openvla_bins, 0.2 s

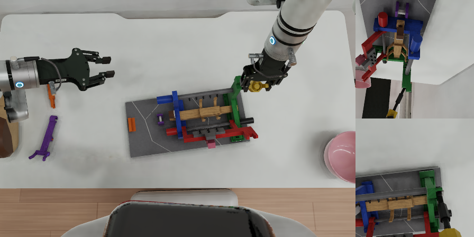R 182 -76 625, -2 39 92, 100 -5 4, 46. L -159 -112 605, 87 -16 46, -29 -93 23, 28. Camera 861, -2 -22 -98

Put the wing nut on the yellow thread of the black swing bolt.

128 128 128 125 124 158 173 128 128 128 128 128 128 116
